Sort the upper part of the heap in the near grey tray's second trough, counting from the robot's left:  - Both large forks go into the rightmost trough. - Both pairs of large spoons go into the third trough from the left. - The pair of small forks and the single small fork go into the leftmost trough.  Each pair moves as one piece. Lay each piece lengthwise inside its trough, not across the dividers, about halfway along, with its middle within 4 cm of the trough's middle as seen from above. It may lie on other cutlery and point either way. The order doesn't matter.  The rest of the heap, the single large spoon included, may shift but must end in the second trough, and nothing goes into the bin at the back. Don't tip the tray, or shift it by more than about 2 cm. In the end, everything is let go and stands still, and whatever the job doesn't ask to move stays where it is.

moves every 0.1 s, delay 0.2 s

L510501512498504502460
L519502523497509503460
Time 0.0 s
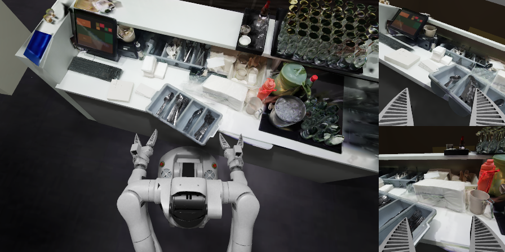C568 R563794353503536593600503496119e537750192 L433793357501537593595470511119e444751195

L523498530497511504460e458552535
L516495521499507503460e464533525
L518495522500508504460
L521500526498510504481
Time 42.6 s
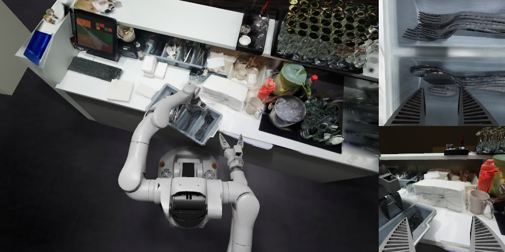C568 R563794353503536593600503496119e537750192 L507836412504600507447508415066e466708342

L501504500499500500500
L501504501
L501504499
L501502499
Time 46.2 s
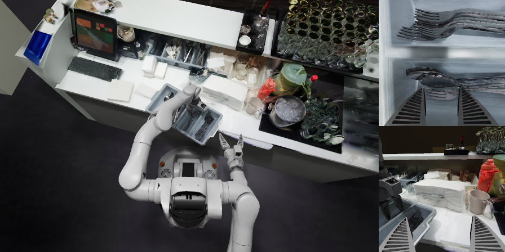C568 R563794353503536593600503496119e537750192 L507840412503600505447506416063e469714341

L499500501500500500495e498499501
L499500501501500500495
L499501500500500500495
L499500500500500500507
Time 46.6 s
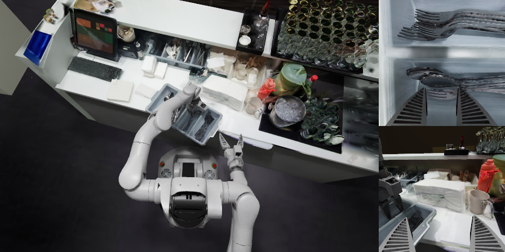C568 R563794353503536593600503496119e537750192 L507839412504600505447506416058e468714341

hold
hold
hold
hold
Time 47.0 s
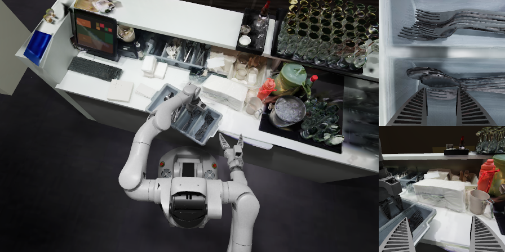C568 R563794353503536593600503496119e537750192 L507839412504600505447506415058e468713342

L499500501
L499499501
L499498501
L499497501
L499497501
L499497501
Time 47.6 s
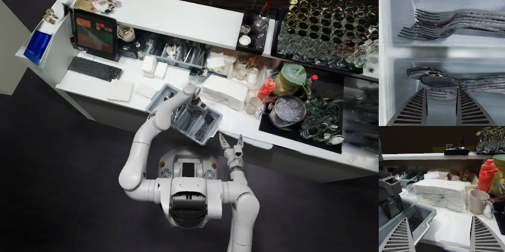C568 R563794353503536593600503496119e537750192 L507839412504600505447506416057e467713342

L499497500e495495502
L499498500e496495502
L499500500500499500495
L500500500500499500495
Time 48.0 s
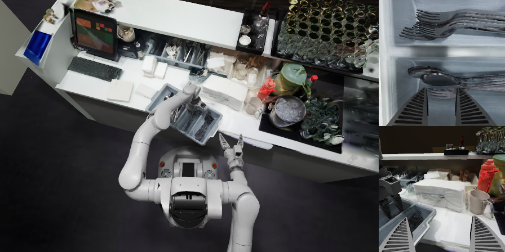C568 R563794353503536593600503496119e537750192 L507838413504600505447506416055e467712342

L500500499500499500495
L500500499500500500495
L500500499500500499495
L499500499500500499507
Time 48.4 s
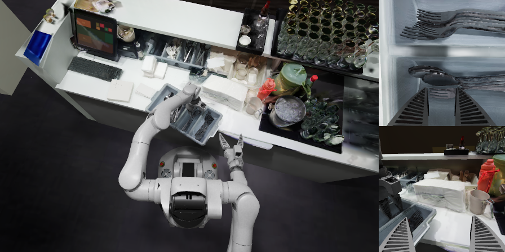C568 R563794353503536593600503496119e537750192 L507838413504600506447507415052e466712342

hold
Le504502498
Le505502498
L500500499499500501507
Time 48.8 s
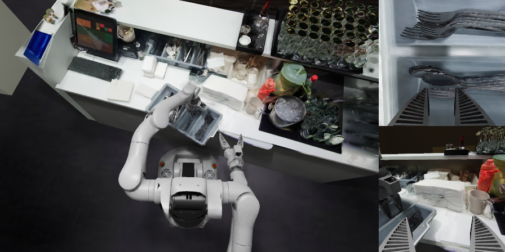C568 R563794353503536593600503496119e537750192 L507838413505600506447508416050e465711342

hold
L500501499500500500507
hold
hold
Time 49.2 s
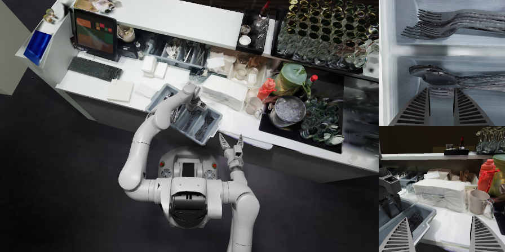C568 R563794353503536593600503496119e537750192 L507838413504600506448507415047e467711342

L500500499500500500507
hold
hold
L500501500500500500507
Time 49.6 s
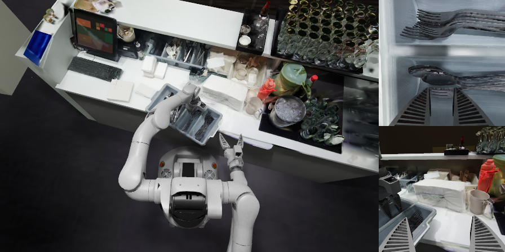C568 R563794353503536593600503496119e537750192 L507838412504600506447507415044e467711342

hold
L500500500500500500524
L501500500500500500526
L500500499499500500515
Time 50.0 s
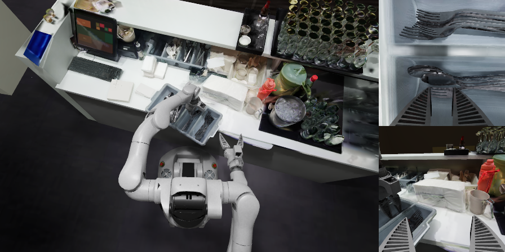C568 R563794353503536593600503496119e537750192 L507838413504600506447507415046e467711342

hold
hold
hold
hold
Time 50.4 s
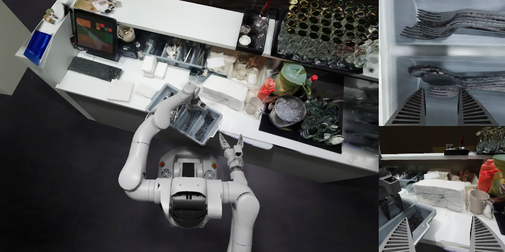C568 R563794353503536593600503496119e537750192 L507838413504600506447507415065e467711342

L500501499
L501502499
L501503499
L501504499
L501503499
L500503499
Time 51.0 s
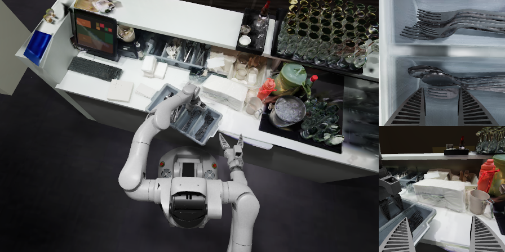C568 R563794353503536593600503496119e537750192 L507839412504600505448507415066e467712342

L500502500
Le505506498
Le504505498
hold
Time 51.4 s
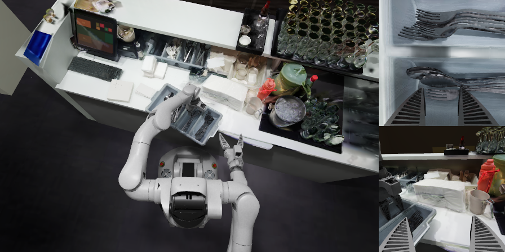C568 R563794353503536593600503496119e537750192 L507839412504600505448507415066e468713342

hold
hold
L500501500500500501495e504505498
L500501500500500501495e504505498
L500501500500500500495
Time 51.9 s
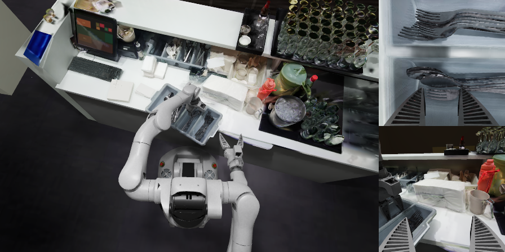C568 R563794353503536593600503496119e537750192 L507839412504600505447506415066e468713341

L500501500500500500495
L500501500500500500495
L500501500500500500495
L500501500500500500508
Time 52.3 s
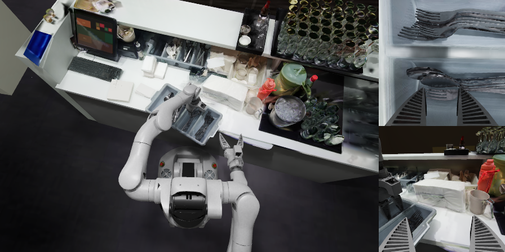C568 R563794353503536593600503496119e537750192 L507839412504600505447506415061e469713341

L501500499
L502500499
L502500499500501500500
L503500498
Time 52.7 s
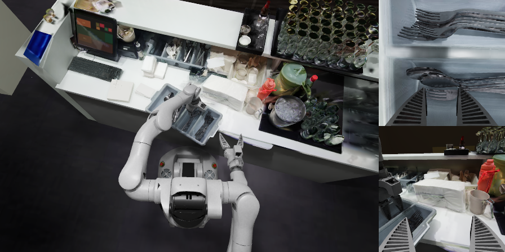C568 R563794353503536593600503496119e537750192 L507839412503600505447506415060e469713341

L504500498
L504500498
L505500497
L504500498
L504500498
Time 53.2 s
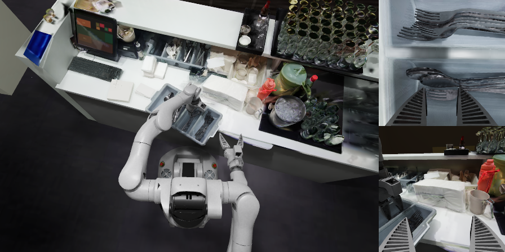C568 R563794353503536593600503496119e537750192 L507839412503600505447506415060e469713341

L504500498
L504500498
L504500498
L504500498
L504500498
L504500498
L504500498
L504500498
L504500498
L504500498
L504500498
L502500499499501500514
L501500499499501500511
L501501499500501499505
L499501499
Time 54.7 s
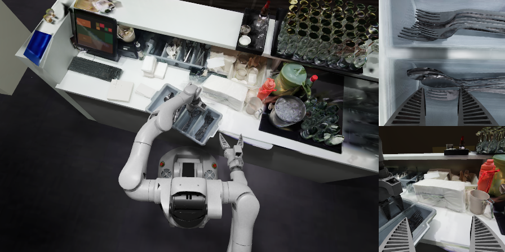C568 R563794353503536593600503496119e537750192 L507839412503600505447506415067e470713341

L499495499
L499489500
L499482500
L498478501
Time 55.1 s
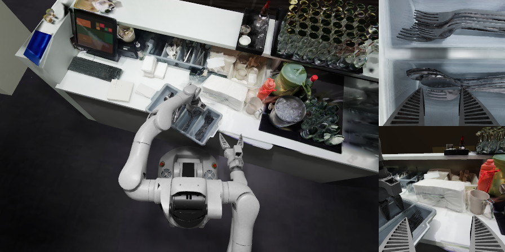C568 R563794353503536593600503496119e537750192 L507839412503600505446506416069e468711341

L496467496
L494459491
L494468494500491499500
L495483497500483499500
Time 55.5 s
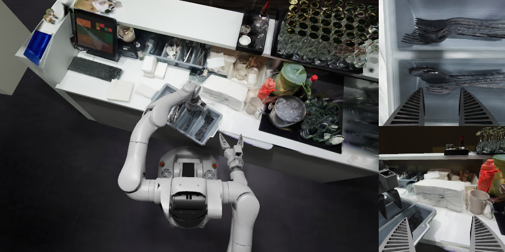C568 R563794353503536593600503496119e537750192 L506827408503600504446505416069e464701342

L494493495499480499500e488492502
L494495492499480499500e486494502
L490500491499480499500
L491500489498480499500
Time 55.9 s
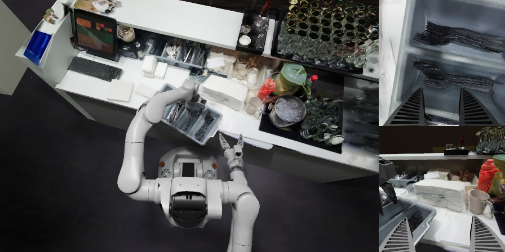C568 R563794353503536593600503496119e537750192 L504823407504600504466505406069e459694342

L491498490498480499500
L492498490499481499500
L492499490499481500500
L491499490499480500500
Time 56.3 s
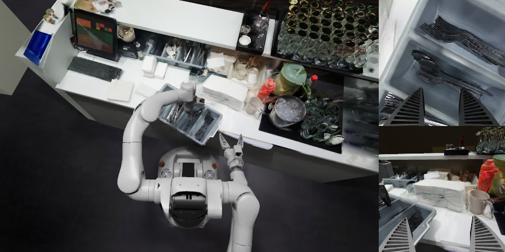C568 R563794353503536593600503496119e537750192 L501823402505600503494503400069e455692343

L491500489499480499500e482504504
L490501488498481499500e480506504
L488503486497480499500
L490503487498480499500
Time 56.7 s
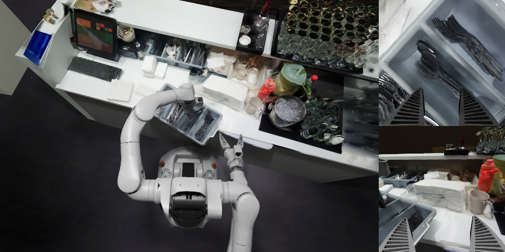C568 R563794353503536593600503496119e537750192 L499822398505600503521502402069e449692344

L489503487498480500500
L489503486498481500500e487503501
L488503488498481500500e488498500
L491497497500481499500
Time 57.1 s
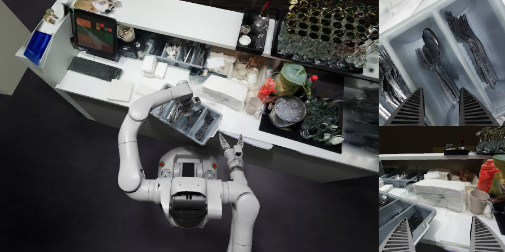C568 R563794353503536593600503496119e537750192 L496823392506600502548499412069e442696346

L495498500500488499500
L495500500500490499500
L497499495500488499500e495488497
L495498498501488499500e496485496
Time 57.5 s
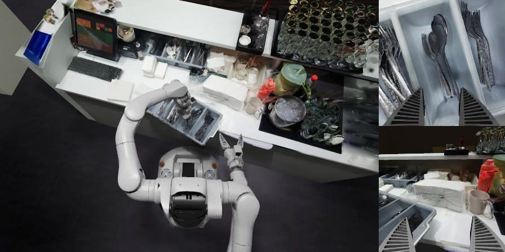C568 R563794353503536593600503496119e537750192 L492823388506600500567496426069e438695346

L499495503501493499500
L500496503501494499500
L499498499500492499500
L498498498500491499500
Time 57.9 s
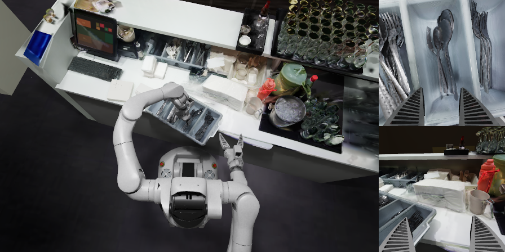C568 R563794353503536593600503496119e537750192 L491823386506600501575496434069e436692345

L497498499500491499500
L498499500501493499500
L499499502501496500500
L500498502
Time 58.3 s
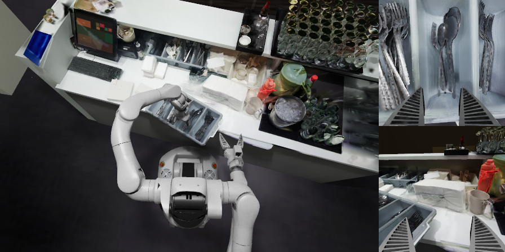C568 R563794353503536593600503496119e537750192 L490823384507600501583495444069e434691345

L501498502
L501499502
L501499502
L501499502
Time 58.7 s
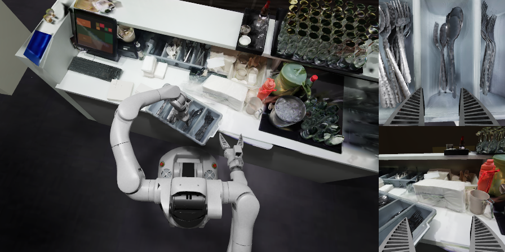C568 R563794353503536593600503496119e537750192 L490823384507600501583495445069e433691344

L501499502
L501499502
L501499502
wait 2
L500500501500500500495
L500500501500500500495
L500500500500500500490
L500500499500500500490
L500500499500500500490
L501500500500500500490
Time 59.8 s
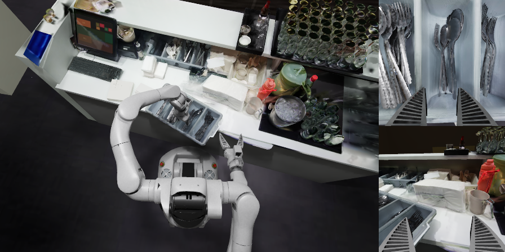C568 R563794353503536593600503496119e537750192 L490823385507600502583495445057e433690344

L500500500500500500490
L500500500500500500490
L500500500500500499490
L500500500500500499490
